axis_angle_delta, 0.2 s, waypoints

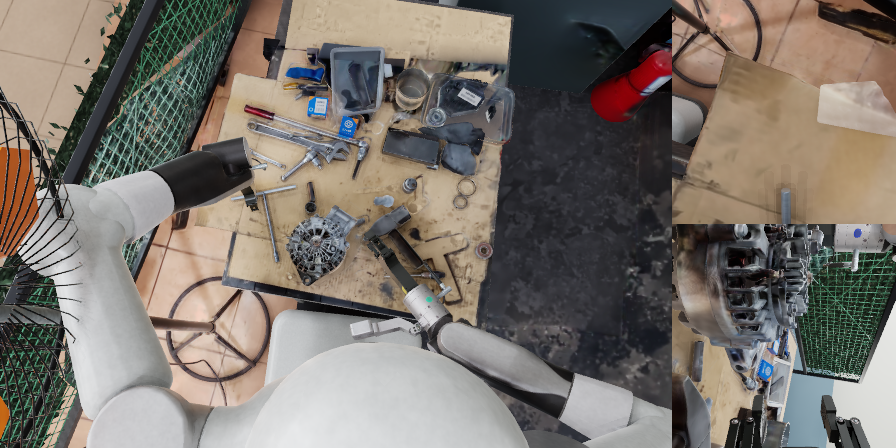R 338 -10 153, 69 66 -30, 22 20 96, 47. L 442 286 17, -1 -1 -100, 94 35 -1, 8. Camera 159 43 1103, 21 3 -98, 14 -99 0

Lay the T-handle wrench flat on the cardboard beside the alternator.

right position: 0.0 0.0 0.0; gripper: 4.8
left position: 0.0 -0.3 -0.4; rotation: -0.87 -0.17 -0.46 0.2; gripper: 0.0
